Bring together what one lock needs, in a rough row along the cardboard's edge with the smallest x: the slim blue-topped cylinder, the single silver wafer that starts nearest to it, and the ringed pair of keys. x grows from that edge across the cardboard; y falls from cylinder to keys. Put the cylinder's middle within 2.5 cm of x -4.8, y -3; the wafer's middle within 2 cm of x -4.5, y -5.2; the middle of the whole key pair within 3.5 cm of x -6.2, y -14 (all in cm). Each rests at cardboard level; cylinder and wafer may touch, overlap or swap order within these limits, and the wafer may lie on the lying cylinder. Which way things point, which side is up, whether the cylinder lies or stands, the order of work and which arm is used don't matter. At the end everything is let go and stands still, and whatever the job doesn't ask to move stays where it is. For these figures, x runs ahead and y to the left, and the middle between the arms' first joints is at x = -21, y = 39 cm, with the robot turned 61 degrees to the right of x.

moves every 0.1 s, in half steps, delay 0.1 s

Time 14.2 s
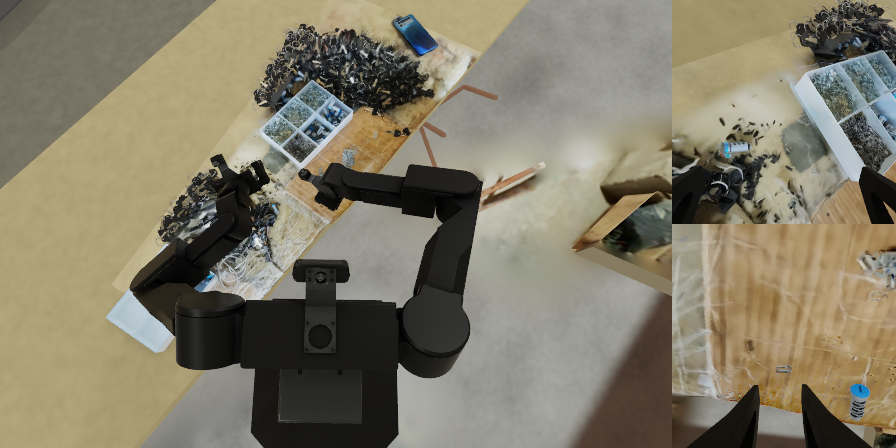C573 R497793356497600500548501588027e571719340 L437769372501559581588461527099e384756290

R495506504498504494500
R499504504e483476512
R501506502e485474511
R506502513
R504504511
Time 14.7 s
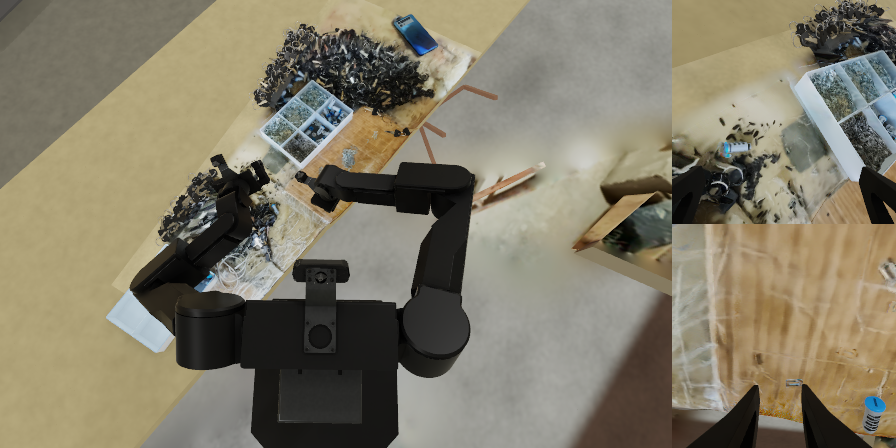C573 R495795355500600498549501587027e566717342 L437769372501559581588461527099e384756290

R503504508
R502502506
R501500504
R501500504
R501498504
R501498504
hold
R504502505
R506506506
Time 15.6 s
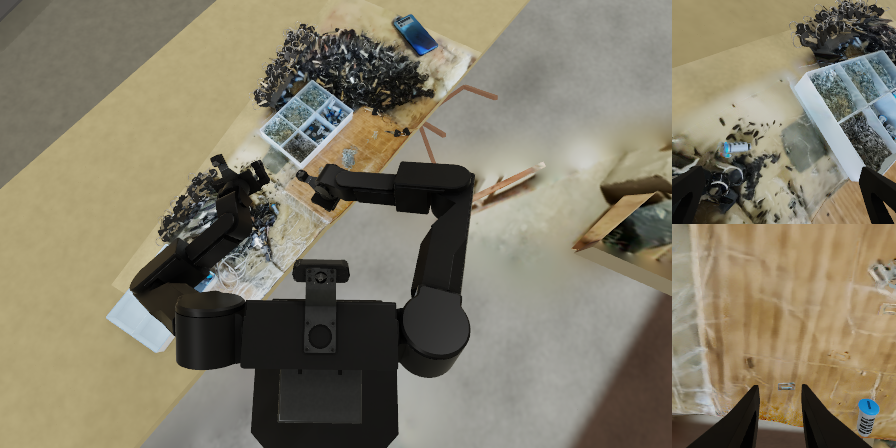C573 R496796356500600499549501587027e566717342 L437769372501559581588461527099e384756290

R506510506
R505514503
R503514501e493494504
R501514497e493494504
R503510495
